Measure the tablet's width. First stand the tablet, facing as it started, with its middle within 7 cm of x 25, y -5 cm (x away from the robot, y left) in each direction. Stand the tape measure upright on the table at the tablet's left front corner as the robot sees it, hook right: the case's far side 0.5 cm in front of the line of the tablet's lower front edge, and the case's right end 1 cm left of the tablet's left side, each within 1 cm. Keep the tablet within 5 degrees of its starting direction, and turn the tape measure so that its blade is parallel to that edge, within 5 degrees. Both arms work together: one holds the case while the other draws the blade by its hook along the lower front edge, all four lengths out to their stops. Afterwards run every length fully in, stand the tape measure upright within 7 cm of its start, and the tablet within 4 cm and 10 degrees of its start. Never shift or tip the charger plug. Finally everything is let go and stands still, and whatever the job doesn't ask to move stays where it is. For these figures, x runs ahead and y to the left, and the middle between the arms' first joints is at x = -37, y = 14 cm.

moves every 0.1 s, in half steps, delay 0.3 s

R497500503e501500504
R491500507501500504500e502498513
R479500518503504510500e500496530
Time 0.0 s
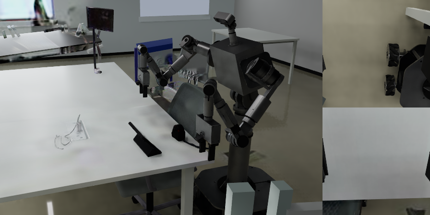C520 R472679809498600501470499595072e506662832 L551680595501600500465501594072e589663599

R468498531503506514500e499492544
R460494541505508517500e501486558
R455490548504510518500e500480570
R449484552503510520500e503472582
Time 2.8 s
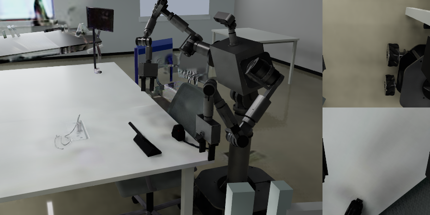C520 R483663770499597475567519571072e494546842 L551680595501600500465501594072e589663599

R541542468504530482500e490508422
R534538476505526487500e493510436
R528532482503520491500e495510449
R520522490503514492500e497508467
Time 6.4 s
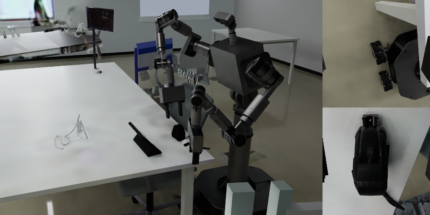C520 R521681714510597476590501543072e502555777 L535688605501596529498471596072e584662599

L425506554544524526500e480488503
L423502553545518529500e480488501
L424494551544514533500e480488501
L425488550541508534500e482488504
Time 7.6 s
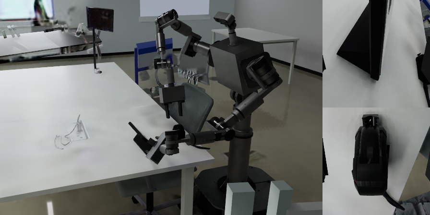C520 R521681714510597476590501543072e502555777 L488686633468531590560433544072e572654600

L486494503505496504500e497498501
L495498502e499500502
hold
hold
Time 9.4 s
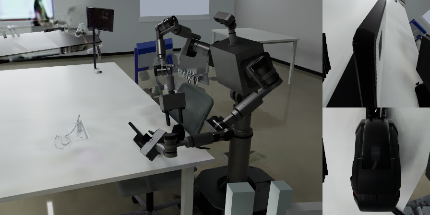C520 R522691707511597478589500546072e502565770 L481681641462519590564435541062e572657605

R509524486 L495502519
R507524487 L495502519
R507522487 L496500518
R505514491 L499500510
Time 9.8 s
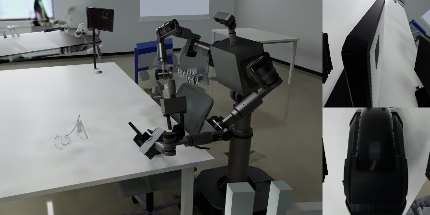C520 R523696704511597478589500546072e503569766 L480680645462519590564435541061e572658607

R503504497500500500464 L513498507504502499487
R500500500500500500464 L523494506508504501487
R500500500500500500489 L516496504
R500500500500500500493 L511500500504502499492
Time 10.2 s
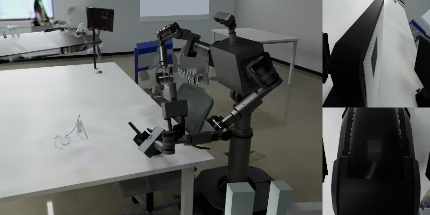C520 R524699702511597478589500546047e504572764 L481681647462519591565435540053e572659609

R500500500500500500493 L515502501506504500493
R500500500500500500492 L501504509504502501493
L489508519502500501494
L487508523
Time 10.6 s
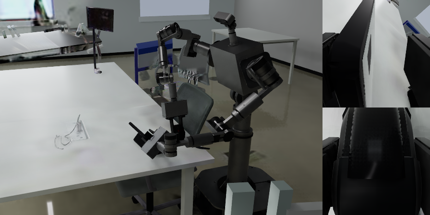C520 R524699702511597478589500546044e504572764 L484681648465514593565433535044e573660609

L486506522
L489506519
L489506519
L488506521
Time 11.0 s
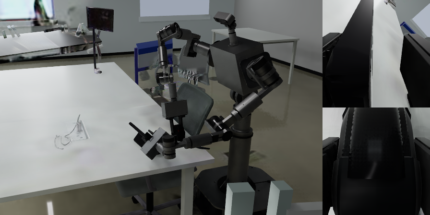C520 R524699702511597478589500546044e504572764 L482682652465513593565433534039e572659611

L487506523
L488506521
L489506519
R500492500 L494504511500500500461
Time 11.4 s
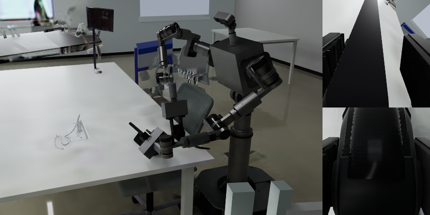C520 R524699702511597478589500546044e504572764 L479684656465513593565433534039e570658612

R500484500 L499500502500500500461
R500484500 L500500500500500500485
R501488498 L500500500500500500485
R500488500 L500486500500500500485
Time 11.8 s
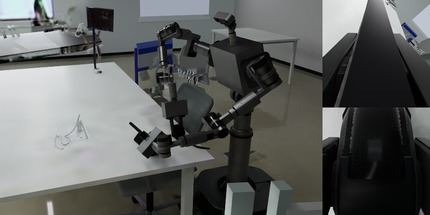C520 R525698703511597479589500546044e504571764 L478685659465513593565432534016e569658614

R500486500 L500476500
R501484498 L500474500
R499482497 L500472500
R498482499 L500472500
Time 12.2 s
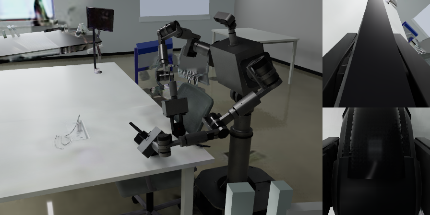C520 R525695703511597479589500546044e505569765 L478684659465514593566433535016e569658614

R501490498 L500484500
L498494499
hold
hold
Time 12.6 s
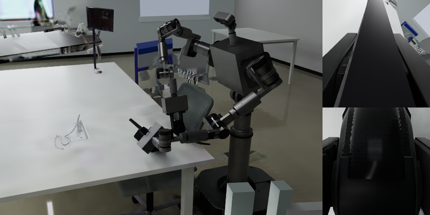C520 R524692703511597479589500546044e505567766 L478679659465514593566433535016e570659615

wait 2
L493500513e498500506
L475506540501496498490e495502519
L454510575499490497490e493504536
L443512605499488497490e493504550
